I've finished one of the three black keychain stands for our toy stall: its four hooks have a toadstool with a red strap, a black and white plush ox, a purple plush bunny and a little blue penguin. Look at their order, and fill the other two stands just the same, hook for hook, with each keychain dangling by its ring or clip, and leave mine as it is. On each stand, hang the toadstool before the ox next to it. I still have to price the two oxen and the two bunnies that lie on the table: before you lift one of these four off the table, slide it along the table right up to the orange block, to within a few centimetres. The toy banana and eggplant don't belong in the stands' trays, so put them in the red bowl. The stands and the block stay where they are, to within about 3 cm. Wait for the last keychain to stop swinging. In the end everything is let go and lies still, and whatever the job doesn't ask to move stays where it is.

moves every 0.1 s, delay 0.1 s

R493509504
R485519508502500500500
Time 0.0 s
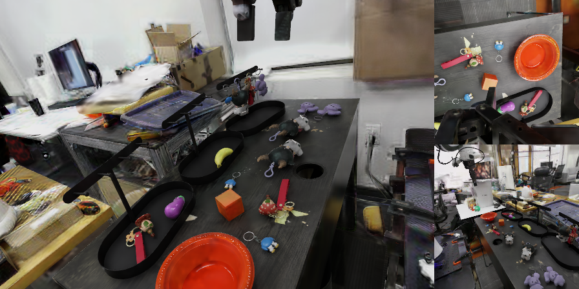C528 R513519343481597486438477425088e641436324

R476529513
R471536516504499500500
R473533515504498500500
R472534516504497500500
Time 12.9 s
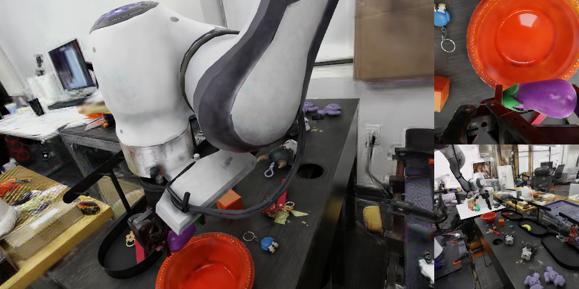C528 R466586329487599511431499428074e568452334

R499494501502504499490
R499495502502503499490
R499495502502503499490
R499495502502503499490
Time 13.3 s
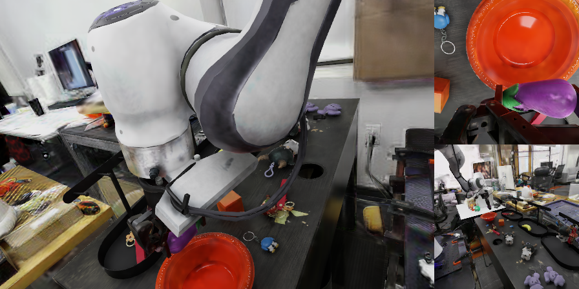C528 R467586328487599511430499428074e568452333

R498495501502503499490
R497496500
R496498500
R496500500
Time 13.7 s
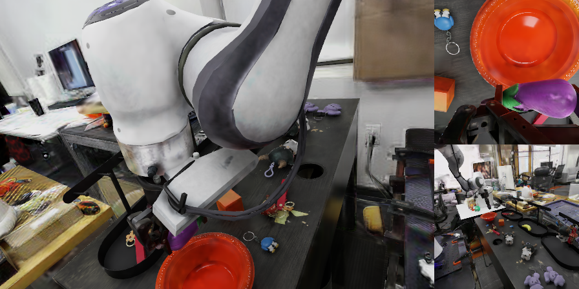C528 R467584329489599513428501430074e569451332

R496501501
R497502501
R498503500
R498503499
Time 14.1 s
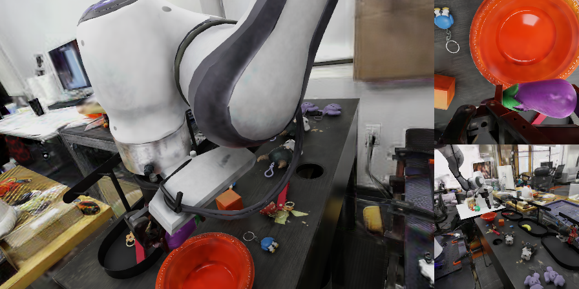C528 R467584329489598513428501430074e569451332

R498503499
R498503499
R499503499
R499502499
hold
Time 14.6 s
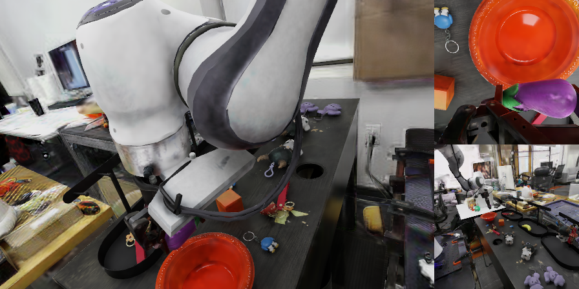C528 R467584329489598513428501430074e569452332

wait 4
R502509500
R503519501
R503533501
R502540501
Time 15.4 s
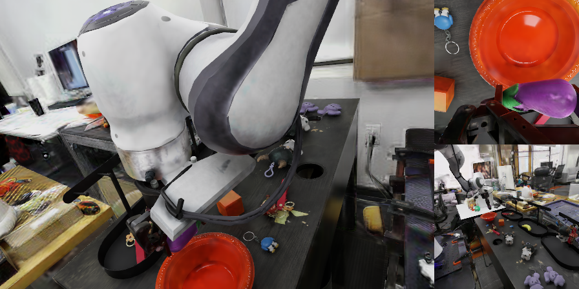C528 R467587329490599514428503430074e567453332

R500537502
R499533502
R497526502
R495521502
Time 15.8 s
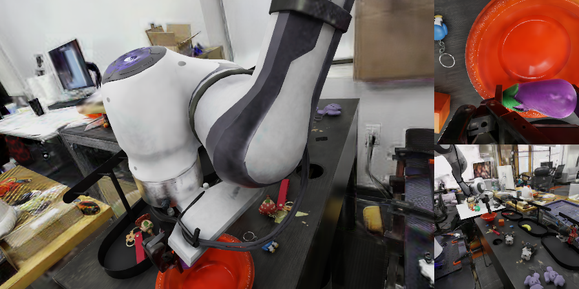C528 R469598329491599513429503430074e563457332

R495517501
R495512501
R495510501
R495509501
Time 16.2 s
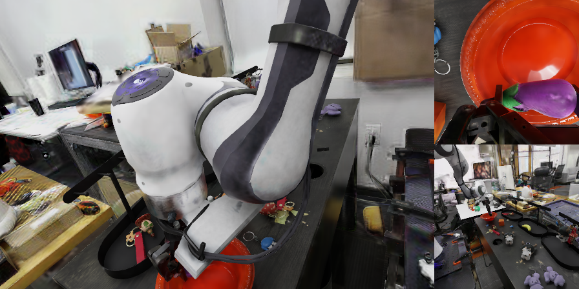C528 R469603329491599513429503430074e560460331

R495509502
R495510502
R496511502
R496509501
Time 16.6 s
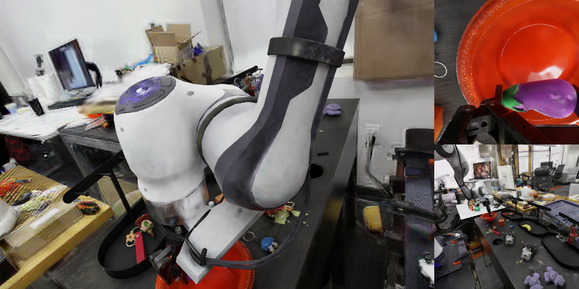C528 R469605329491599513429503430074e559462331

R496506501
R496503501
R496501502
R496500502
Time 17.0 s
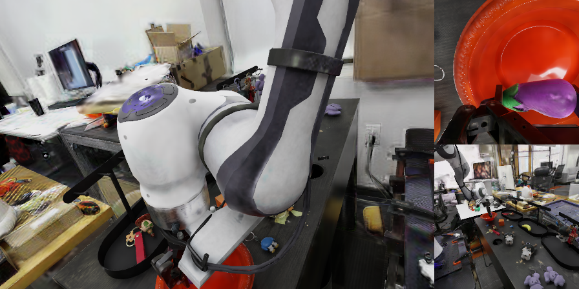C528 R468607329491599513429503430074e558463331

R497500502
hold
hold
hold
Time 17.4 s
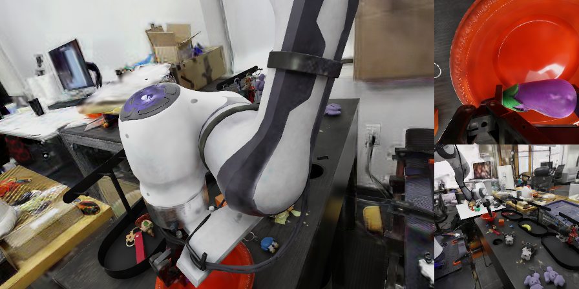C528 R467607329489598513428501430074e558463330

hold
hold
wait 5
R502500500500500500515
R502500500500500500515
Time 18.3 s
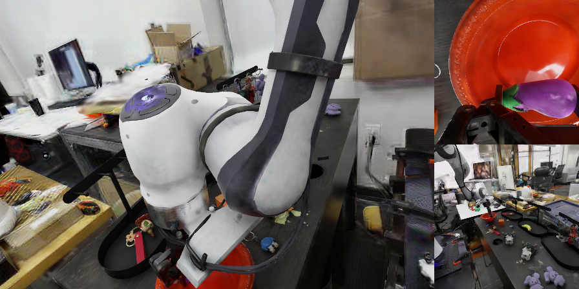C528 R467607329489598513428501430074e558463330

R502500500500500500515
R501500500500500500509
hold
hold
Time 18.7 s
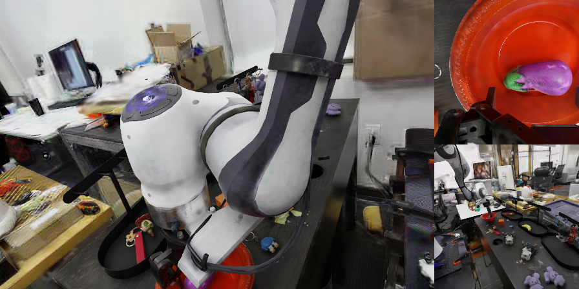C528 R467607329489598513428501430088e558463330

hold
hold
hold
hold
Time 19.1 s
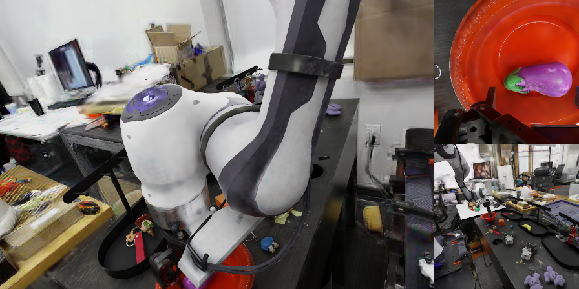C528 R467607329489598513428501430088e558463330

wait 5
R500491500
R500483500
R499467501
R499453503
R492458513500503498484
R485468523500505498484
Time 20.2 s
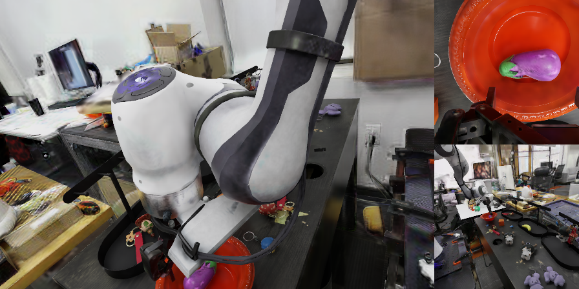C528 R465602329486598513428500431088e560461331

R482482526500506497486
R474496531499506497481
R469505532499506497485
R464511531499506498487
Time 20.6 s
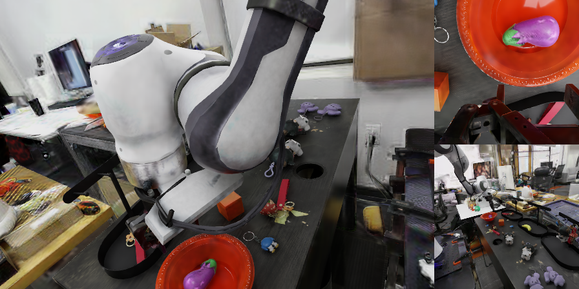C528 R460592337486598516423500436065e562458333

R461516532499506498482
R459518531499506498484
R460517529499505498486
R468514521499504497500
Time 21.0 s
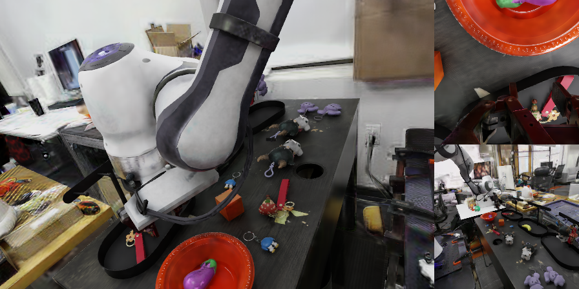C528 R453594346486598517419499441045e557463335

R472513518498503497485
R475511515498502497485
R477510514498502497487
R480510513498501497500
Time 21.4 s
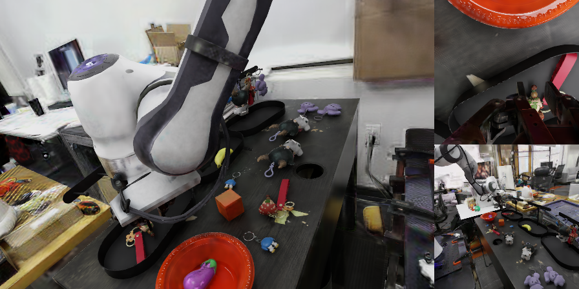C528 R445596353487597519417499445027e553470337

R482509511498501497500
R485509509498501497500
R487509507498501497500
R488508507498501497500
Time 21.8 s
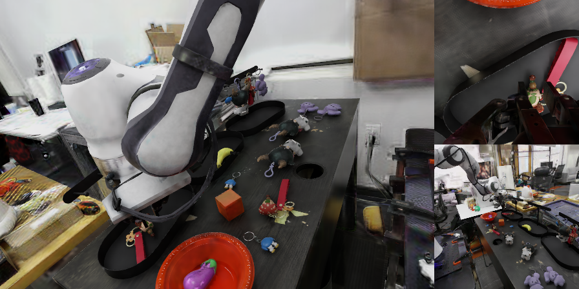C528 R441597356487597520415500447026e550473338

R488508507497501497500
R489508506497500498500
R492508505497500498500
R494507503497500497500
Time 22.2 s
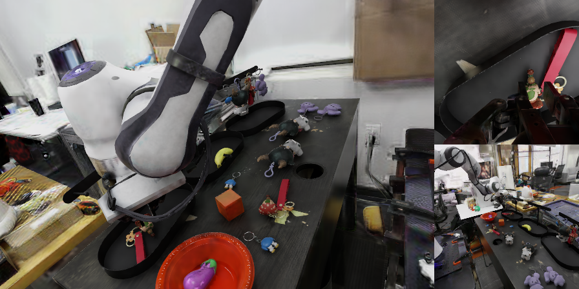C528 R438597358487597520415499448026e549475338

R495507501497499497500
R496506500497499497500
R497506500497499497500
R497506500497499497500
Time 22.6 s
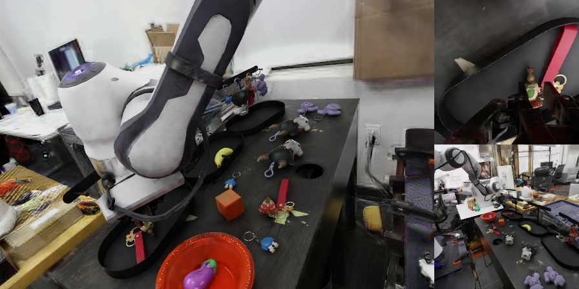C528 R438598359487597520415499448026e549476339

R497505500498499498500
R497504499
R498502498
R499501497
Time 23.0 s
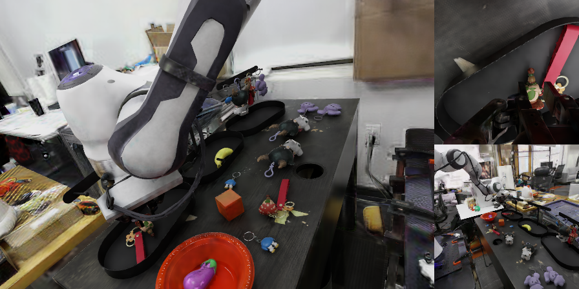C528 R437599359489598518415500447026e548478339

R500499498
R501499499
R502499500
R502499500
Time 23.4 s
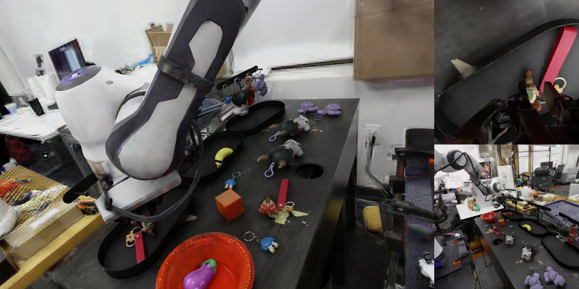C528 R437599359489598518415500447026e548479339

R502499500
R502499500
R502499500
R502499500
R502499500
R501500501500496500500
R501501501500491500500
R500503502500485500500
R500505504500481500500
R498511505500485501500
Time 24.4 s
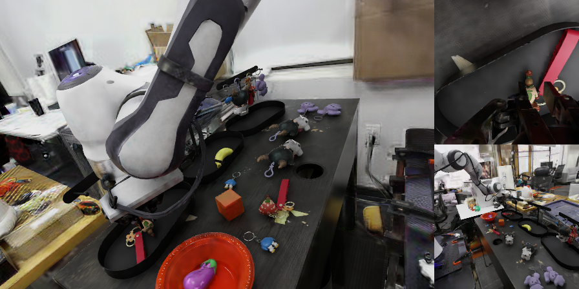C528 R437600359489598516420501440026e548479340

R497517505500491502500
R495521504501495502500
R494523503501497502500
R493520502501497503500
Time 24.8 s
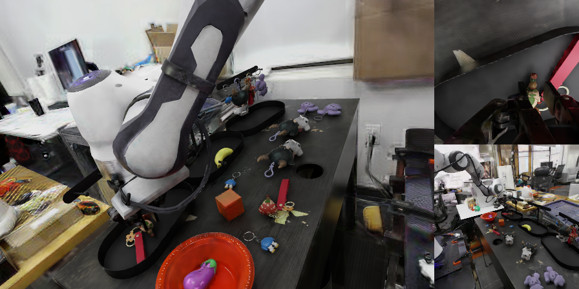C528 R438603360489598514425501433026e547480343

R490517503501498503500
R489514504501498503500
R488513504501498503500
R488512504501498503500
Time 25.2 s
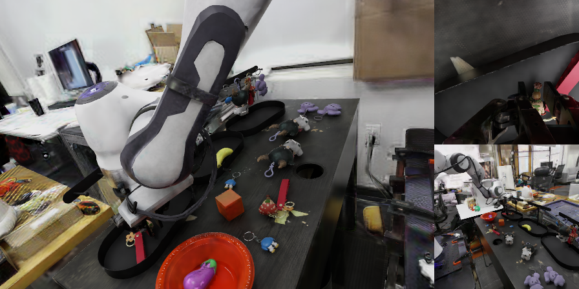C528 R438608360489598514426501433026e546482343

R488513504501498503500
R488513504502499503500
R488511503502499503500
R489509503502499503500
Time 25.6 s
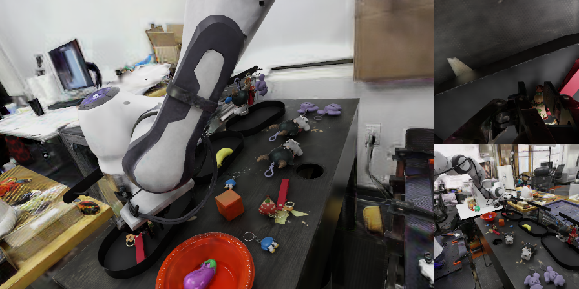C528 R438610361489598514426501433026e545484343

R489506503502499504500
R489504503502499504500
R490504503502499503500
R491503503502499503500
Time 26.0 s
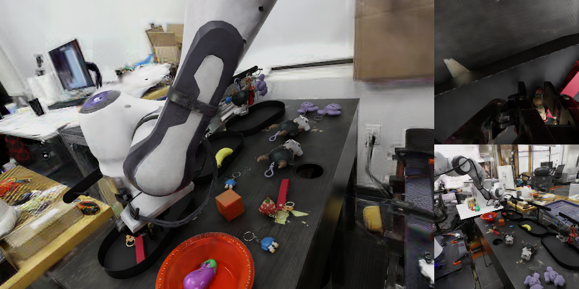C528 R437611361489598514426501432026e545486343

R492504503
R495503503
R497502502
R499500502
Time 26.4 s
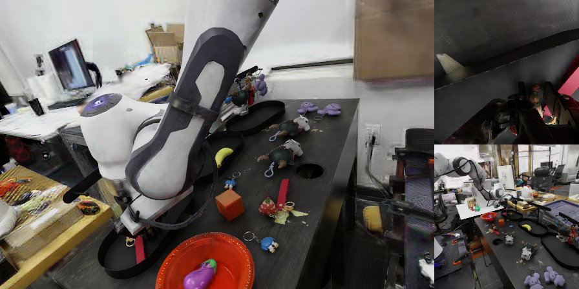C528 R435612361486598515427500431026e544487343

hold
hold
hold
hold
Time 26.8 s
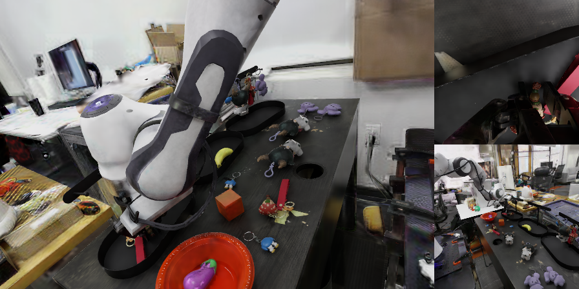C528 R435612362486598515427500432026e544487344

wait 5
R501499499500500500474
R501499499500500500474
R501499499500500500477
R501499499500500500487
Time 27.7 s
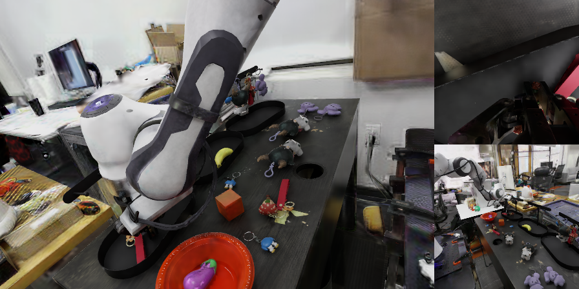C528 R435612362486598515427500432013e544487344

R501499499500500500488
R501499500500500500488
R501499500500500500488
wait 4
R502492498
R504485497
R507470495
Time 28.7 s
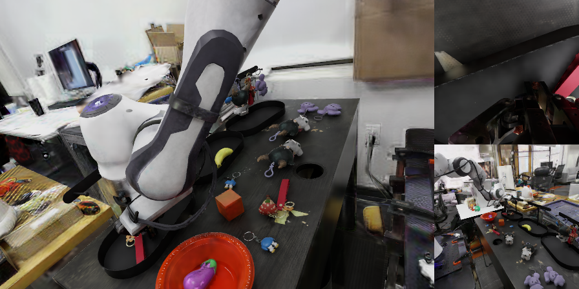C528 R434611361486598516427500432012e545486343

R510458494
R513455494499494498490
R516458494499488496490
R520462495499481494490
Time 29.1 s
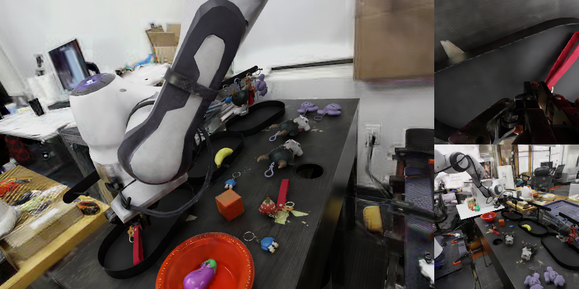C528 R434603360483597516427498431012e547481343

R521465494498475494490
R521464494497472494490
R521461495497471494490
R521459496497470495490
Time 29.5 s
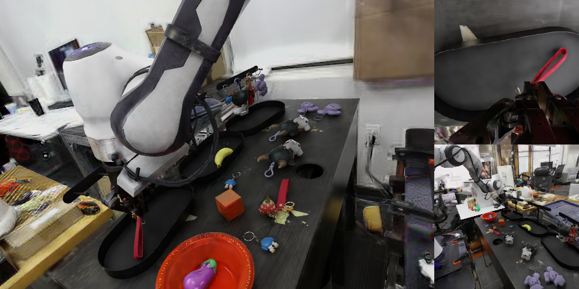C528 R437591359483598512445501416012e552472345

R521458496498470496490
R522460499498469496490
R523462502498469496490
R524465507497469497490
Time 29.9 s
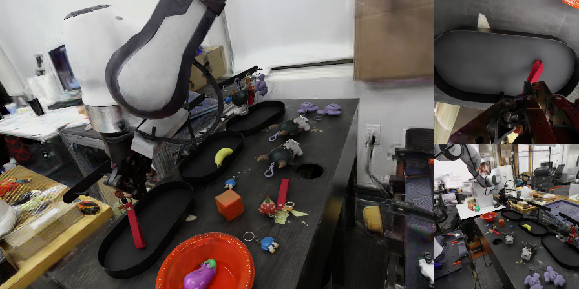C528 R440581358483598507467501405012e557465348

R524467511497470498490
R525470518497470498490
R526472522497470499490
R527475528497470500490
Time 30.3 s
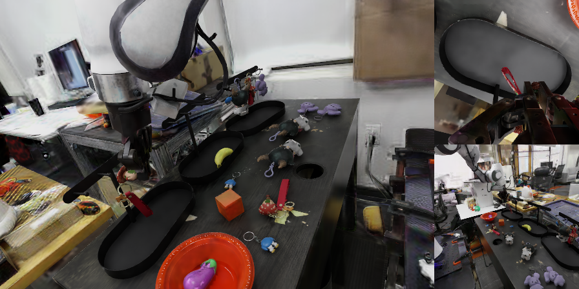C528 R446571363482598502500502400012e565458354

R526479531497472501490
R522484525497478500490
R517487518497481500490
R513489510497483501490
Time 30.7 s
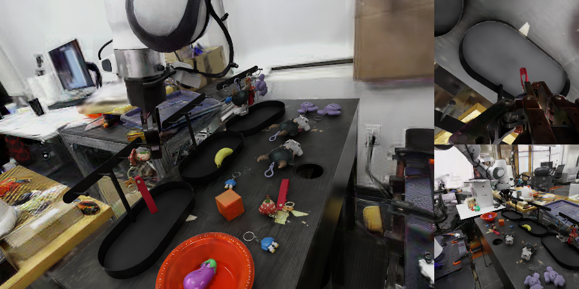C528 R452566374482598497524502403012e571454359

R510489507497483501490
R509489508497483502490
R504489510497487501490
R500489510497492501490
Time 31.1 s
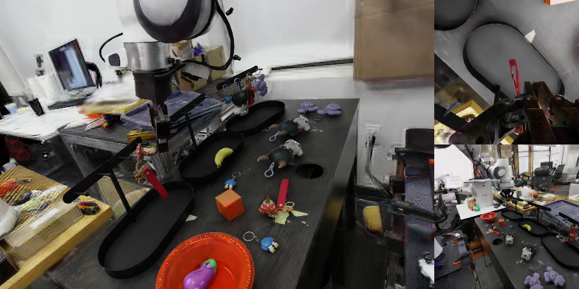C528 R455565377481598494538502407012e573453361

R496490508497495500490
R493490506497496500490
R491489506497497500490
R489490507497498500490
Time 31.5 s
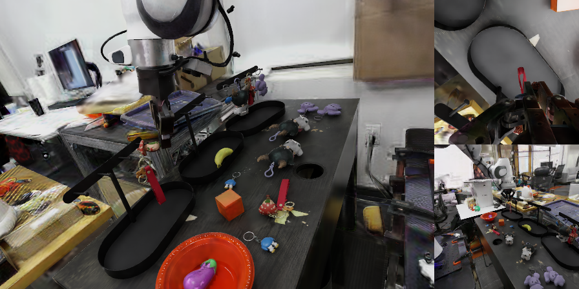C528 R455565380482598494541502409012e574453362

R488491509497498501490
R488493507496498501490
R490495506496498500490
R490496504496498500490
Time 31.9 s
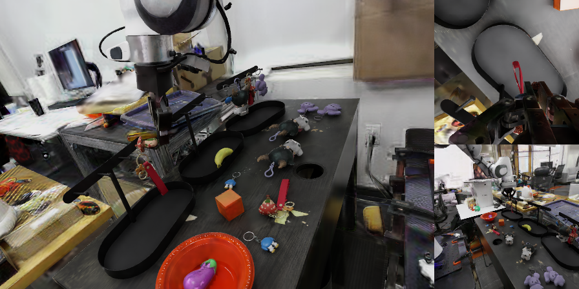C528 R455563382481598494541503409012e574453363

R490497502496498500490
R490497502496498500490
R491497502496498500490
R491497502497498501490
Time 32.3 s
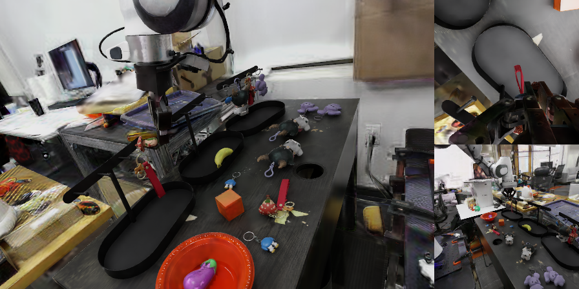C528 R454563382482598493541501409012e574453363

R492497501
R495498500
R498499499
hold
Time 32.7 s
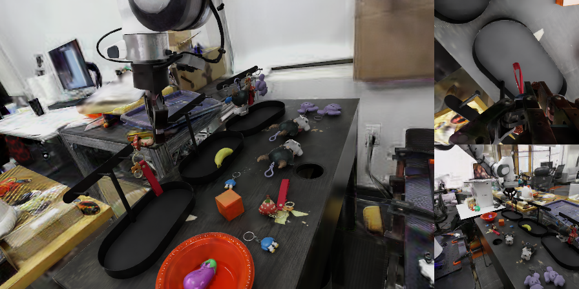C528 R452562383481598491543500410012e573455365

hold
R502499500
R502499500
R502499500
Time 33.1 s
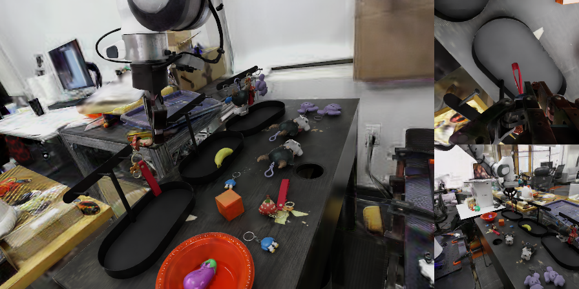C528 R452562382481598490543499410012e573455365

R502499500
R502499500
R502499500
R502499500
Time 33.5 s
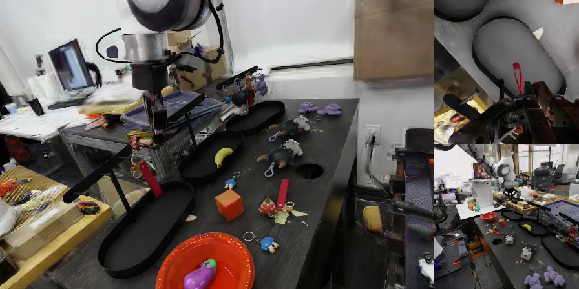C528 R452562382481598490543499410012e573455365

R502499500
R502499500
R502500500
R497499503
R493499506
R488499508
R483500511
R479502512
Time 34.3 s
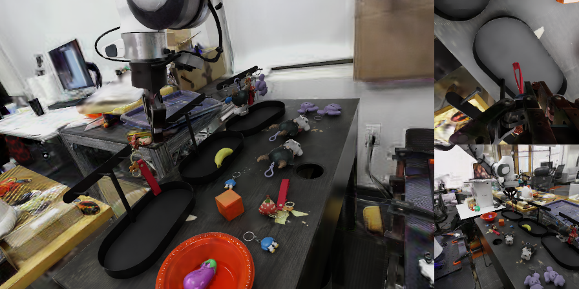C528 R451561383481598490543500410012e573455365

R475505513
R475508514
R474510515501501500490
R484515517501505501490
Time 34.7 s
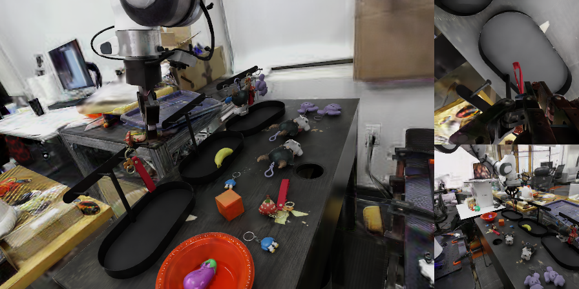C528 R448560385480597489542499409012e571458366

R493520518500509503490
R500524516500514505490
R502527511499517508490
R505530506499518509490
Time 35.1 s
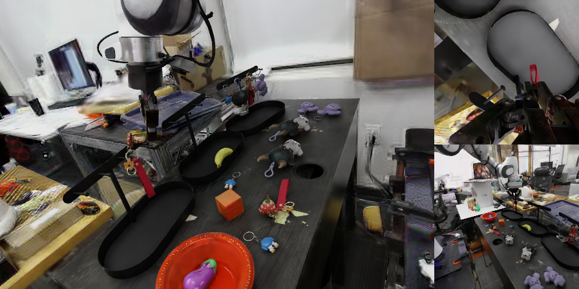C528 R446564390477597490535499406012e569460368

R508531502499519510490
R508530500498515511490
R507529499498511512490
R504526498498507513490
